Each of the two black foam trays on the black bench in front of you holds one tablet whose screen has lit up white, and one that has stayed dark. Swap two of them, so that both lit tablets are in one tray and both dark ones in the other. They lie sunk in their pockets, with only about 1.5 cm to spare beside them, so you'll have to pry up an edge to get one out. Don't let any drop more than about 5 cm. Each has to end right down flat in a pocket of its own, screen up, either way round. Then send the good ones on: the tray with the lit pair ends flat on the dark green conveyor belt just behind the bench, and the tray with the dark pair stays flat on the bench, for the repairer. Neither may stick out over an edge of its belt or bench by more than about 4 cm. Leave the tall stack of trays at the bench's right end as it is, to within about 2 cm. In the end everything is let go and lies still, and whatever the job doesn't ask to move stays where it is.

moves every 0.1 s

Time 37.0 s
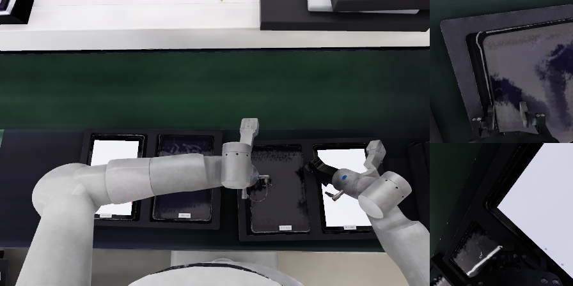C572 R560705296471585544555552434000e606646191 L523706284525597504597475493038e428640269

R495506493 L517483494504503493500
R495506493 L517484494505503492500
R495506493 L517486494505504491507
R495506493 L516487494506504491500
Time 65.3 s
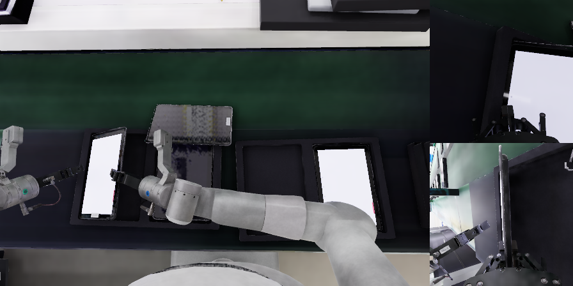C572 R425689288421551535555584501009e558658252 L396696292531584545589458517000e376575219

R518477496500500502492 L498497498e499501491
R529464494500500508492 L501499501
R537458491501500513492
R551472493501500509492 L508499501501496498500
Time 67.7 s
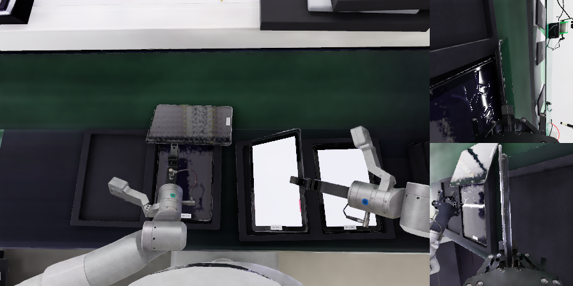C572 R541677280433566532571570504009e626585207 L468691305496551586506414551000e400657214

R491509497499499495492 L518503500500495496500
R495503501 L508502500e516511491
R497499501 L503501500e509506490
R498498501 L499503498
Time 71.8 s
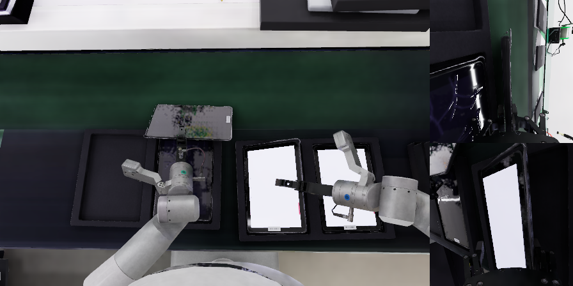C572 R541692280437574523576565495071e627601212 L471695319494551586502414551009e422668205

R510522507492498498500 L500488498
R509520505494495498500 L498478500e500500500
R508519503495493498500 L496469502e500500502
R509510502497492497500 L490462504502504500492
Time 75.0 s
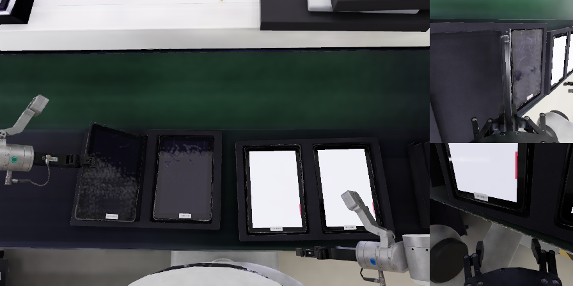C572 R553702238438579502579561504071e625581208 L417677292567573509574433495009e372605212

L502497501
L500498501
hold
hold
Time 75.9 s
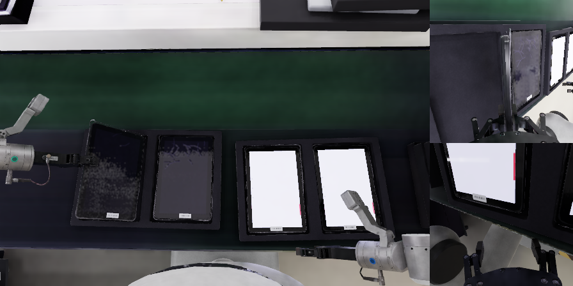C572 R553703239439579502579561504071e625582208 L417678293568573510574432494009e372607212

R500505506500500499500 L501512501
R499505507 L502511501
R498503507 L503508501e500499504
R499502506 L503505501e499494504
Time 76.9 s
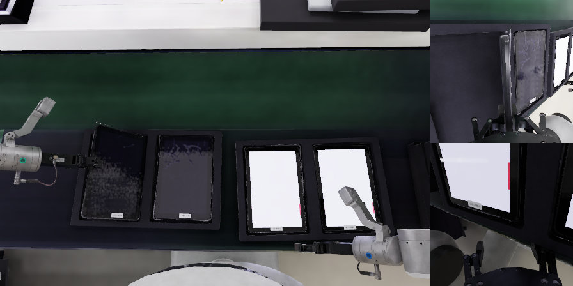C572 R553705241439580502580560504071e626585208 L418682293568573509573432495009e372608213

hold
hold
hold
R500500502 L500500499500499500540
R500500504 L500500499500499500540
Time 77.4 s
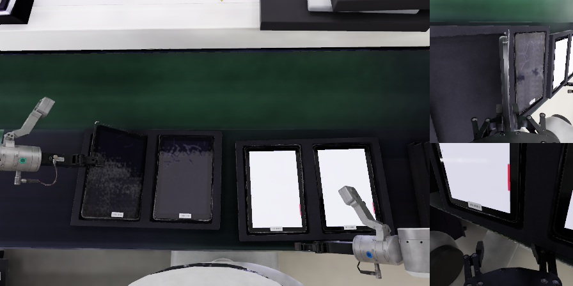C572 R553705241439580502580560504071e626585208 L418682294568572511573432495015e372608213

R499500506 L500501498499501500540
R499500507 L501501499499501500535
R500500510 L497510502499499501522e501504503
R500499514 L490522502498498503511e502509505
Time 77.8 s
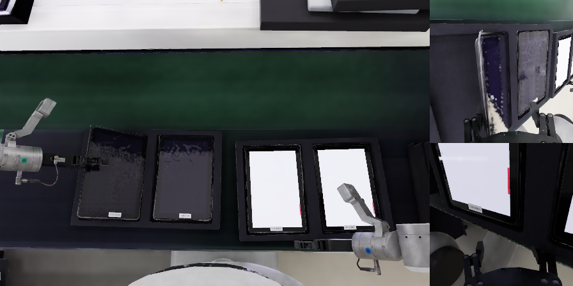C572 R553705242439579500579561503071e626587209 L418684293568573510574433495068e373609214

R499499519 L486527503497498503500
R499499525503501499500 L488526503497498503500
R499498533504501499500 L490524503497498502500
R500497538505501500500 L490522502498498502500
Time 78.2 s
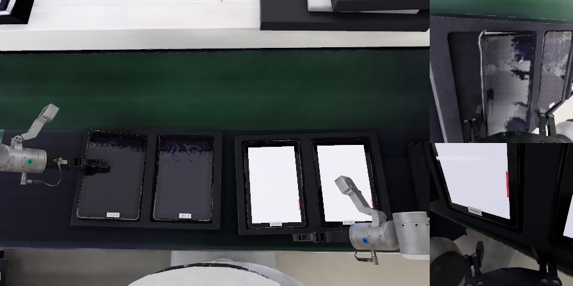C572 R553705248440580498580560502071e627591209 L412696294563577508577437500070e374616216

R500497536504501500500 L491517502498498503500e501502507
R500497535504501500500 L490514501498500504500e500498508
R500497536504502499500 L484496500499502504500
R500497535504502499500 L481481500500502503500
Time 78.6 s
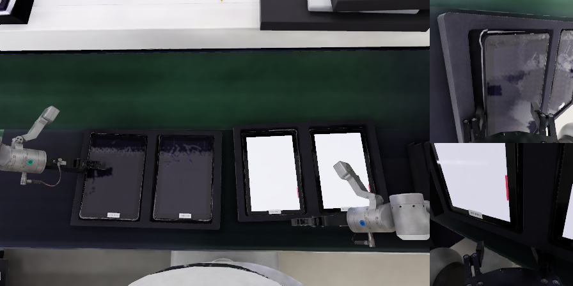C572 R552705257440580499580560501070e627597211 L408698294560580506580440501070e374615218

R500498534504501500500 L477469498
R500497536504501500500 L477466495
R500497534503502500500 L479468494
R500496535503502500500 L482472494
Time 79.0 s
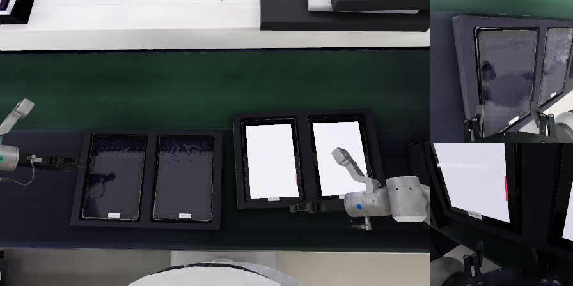C572 R552705266440580500580560501070e627603213 L400685292560580507580440500070e372605216

R500496535503502500500 L488480496
R499496534503501500500 L491486498
R500496534504501500500 L495493499
R500495534504502500500 L497497500
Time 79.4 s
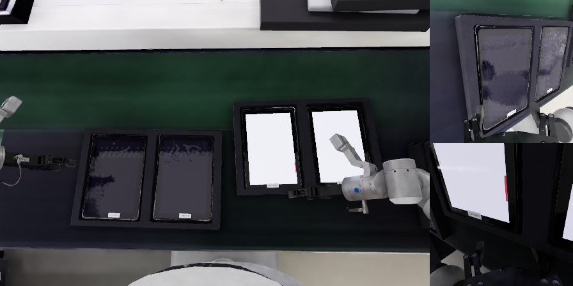C572 R552704276440580501580560500070e626610216 L397680291559580507580440500070e372601215

R500494534503502500500
R500494533
R499493533503501500500
R500493533503501500500
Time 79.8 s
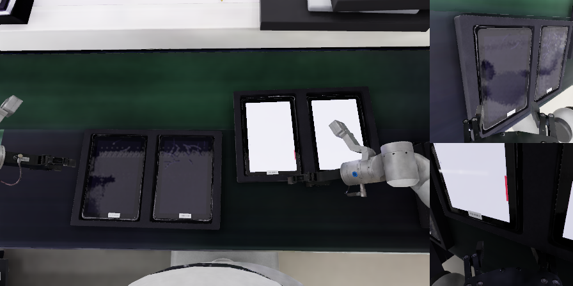C572 R552703285440580501580560500070e624616220 L397680291559580507580440500070e372601215

R500494533503501500500
R500495533503501500500
R500495532503501501500
R500494532503502501500
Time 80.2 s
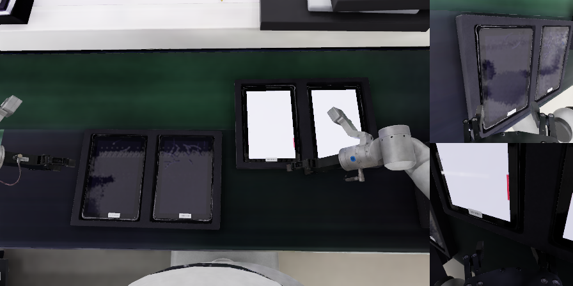C572 R552703293440580501580560501070e622621225 L397680291559580506581441500070e372601215

R501495533503502500500
R501496533
R501497533
R501497533e492502522
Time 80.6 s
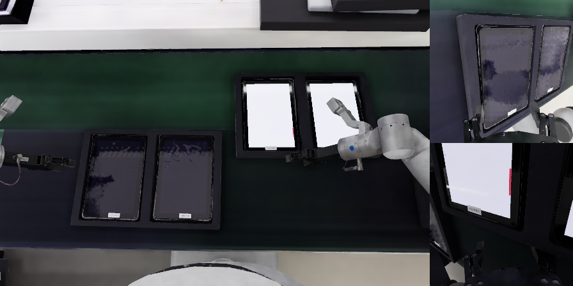C572 R552703300439579501579561500070e620624229 L397680291559581506581441500070e372601215

R500500500500500500500
R500500500500500500500
R505504495
R502504502
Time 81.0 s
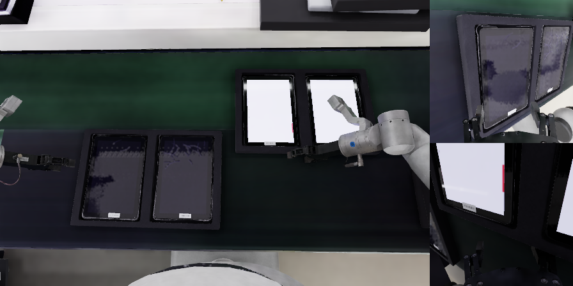C572 R553703302439579501579561500070e620623231 L397680291559581506581441500070e372601215

hold
hold
hold
hold
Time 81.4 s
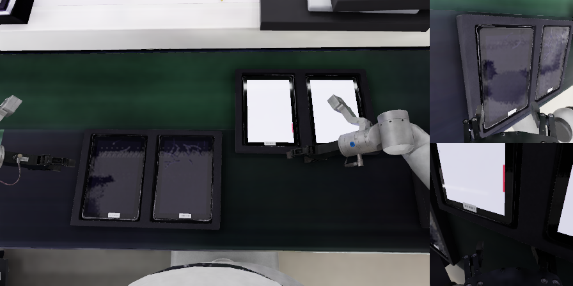C572 R553703302439579501579561500070e620623231 L397680291559581506581441500070e372601215

R498500503502500499500
R496498507504501499500
R496498508
R499499508
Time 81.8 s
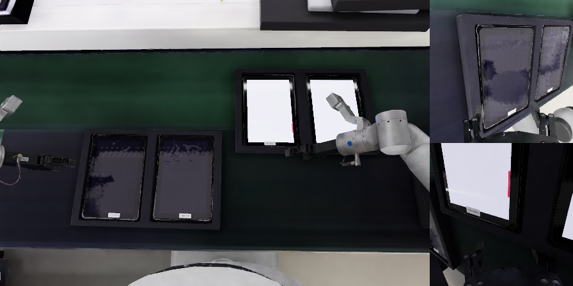C572 R551703303440580503580560501070e619623232 L397680291559581506581441500070e372601215

R500500510
R500499513e498495511
R501498517e497494513
R502495521
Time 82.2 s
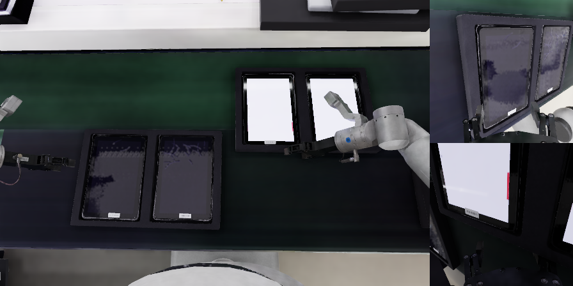C572 R551704305440580501580560501070e619623235 L397680291559581506581441500070e372601215

R501495522
R500496519
R500496519
R500496521e495495514
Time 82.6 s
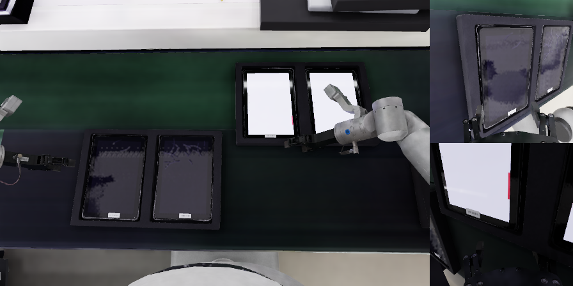C572 R551703310440580501580560501070e616624239 L397680291559581506581441500070e372601215

R500495521e495493515
R501495522
R501495522
R500496520
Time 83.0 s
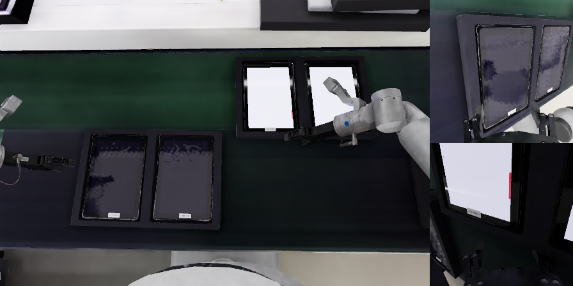C572 R552703316440580502580560501070e614623244 L397680291559581506581441500070e372601215

R500496520
R499496520e494493515
R500497520e494490516
R501496523
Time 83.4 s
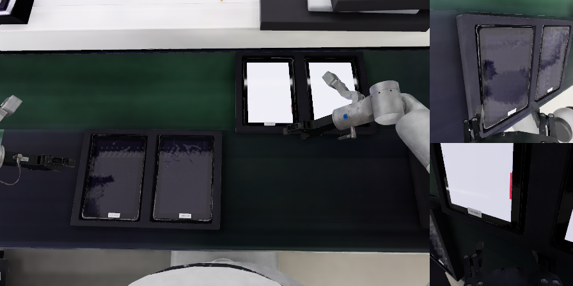C572 R551703320439580502580561501070e612622248 L397680291559581506581441500070e372601215

R501496522
R501497520
R500497519
R500497519e492491515
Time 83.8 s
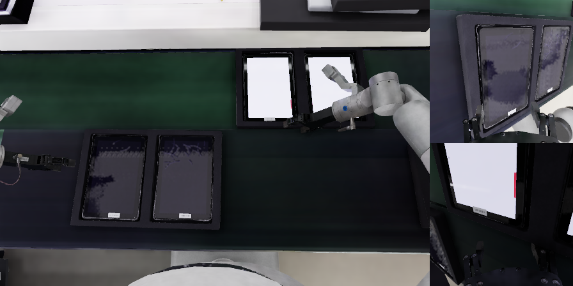C572 R552703325439580501580561500070e609622252 L397680291559581506581441500070e372601215

R499497518e493489515
R501496519503501499500
R501494508
R501492500
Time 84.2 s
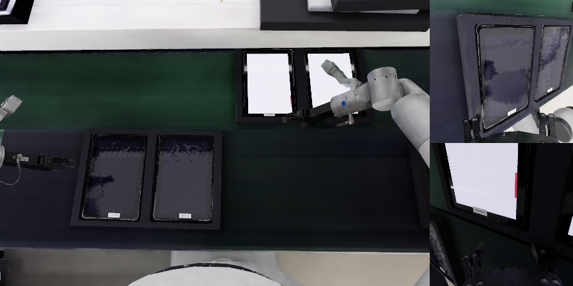C572 R551702329440580503580560501070e608618255 L397680291559581506581441500070e372601215

R499486483
R498483468e524480475
R498482455e528477467
R498481450
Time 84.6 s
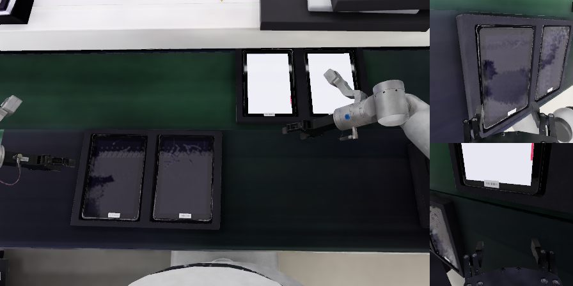C572 R549696315440580504580560501070e617612245 L397680291559581506581441500070e372601215

R497482455
R497485460
R498489471
R499493480
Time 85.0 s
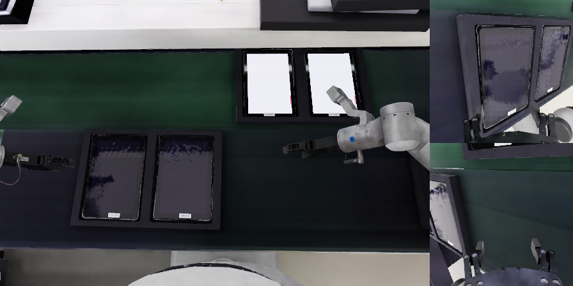C572 R547690301440580504580560501070e623608234 L397680291559581506581441500070e372601215

R501497491
R501499497
hold
hold
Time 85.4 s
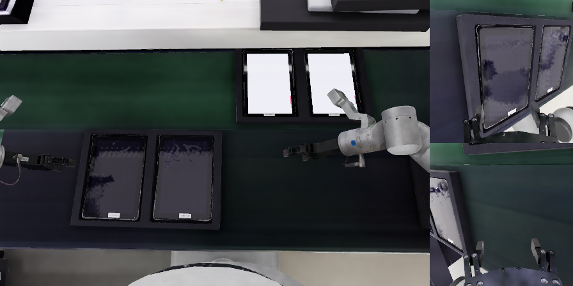C572 R547690299440580504580560501070e623607232 L397680291559581506581441500070e372601215

hold
hold
hold
hold
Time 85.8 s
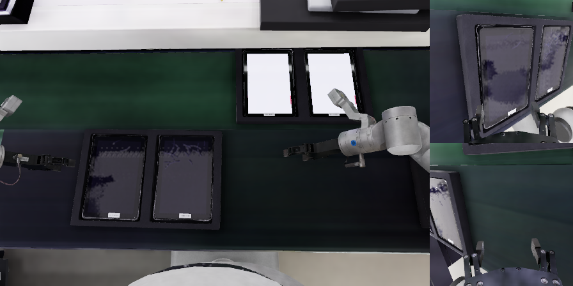C572 R548690300440580504580560501070e623607232 L397680291559581506581441500070e372601215

hold
hold
hold
hold
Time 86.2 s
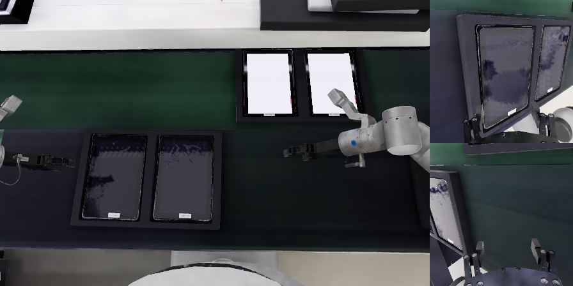C572 R548690300440580504580560501070e623607232 L397680291559581506581441500070e372601215

hold
hold
hold
hold
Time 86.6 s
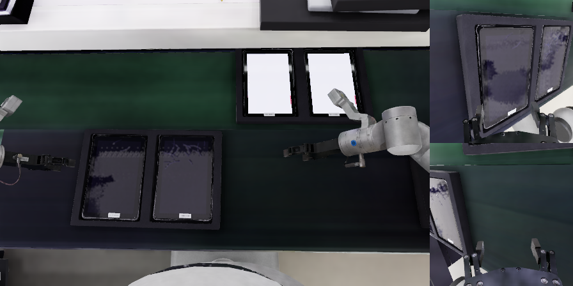C572 R548690300440580504580560501070e623607232 L397680291559581506581441500070e372601215

done
